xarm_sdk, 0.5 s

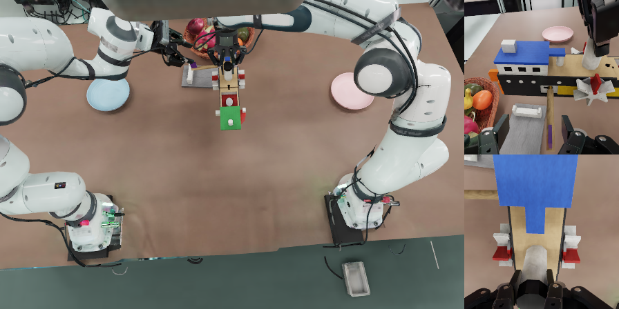R 422 -45 292, -31 0 -95, 1 -100 -1, 31. L 526 92 269, 7 -79 -61, -100 -4 -7, 63. Camera -203 -15 1121, 34 -2 -94, -8 -100 -1
right.set_servo_cartesian([422.3, -44.5, 292.3, -179.5, 18.3, 0.8])
right.set_gripper_position(306)
left.set_servo_cartesian([526.3, 91.8, 269.4, -173.7, -52.3, -92.7])
left.set_gripper_position(625)

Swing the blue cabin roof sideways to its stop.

right.set_servo_cartesian([421.8, -44.7, 292.3, -179.5, 18.3, 0.9])
right.set_gripper_position(2)
left.set_servo_cartesian([559.7, 57.5, 317.8, -170.6, -66.4, -99.4])
left.set_gripper_position(619)
